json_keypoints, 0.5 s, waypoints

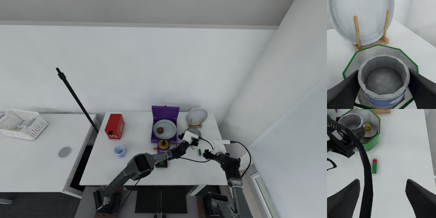R 242 -310 161, 58 0 -81, 2 -100 1, 65. L 400 -223 81, 74 -50 -44, -51 -85 12, 66. Camera -96 -5 934, 66 -1 -75, 1 -100 2
{"right": {"points": [171.7, -310.5, 258.6, 240.9, -267.8, 160.7, 242.5, -352.7, 161.6]}, "left": {"points": [310.4, -162.4, 133.9, 377.7, -259.5, 86.2, 421.4, -186.4, 76.0]}}

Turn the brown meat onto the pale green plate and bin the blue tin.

{"right": {"points": [179.7, -313.6, 251.9, 248.8, -269.8, 154.1, 248.9, -355.9, 153.5]}, "left": {"points": [310.4, -163.6, 144.0, 385.3, -253.0, 97.0, 424.1, -188.6, 96.4]}}
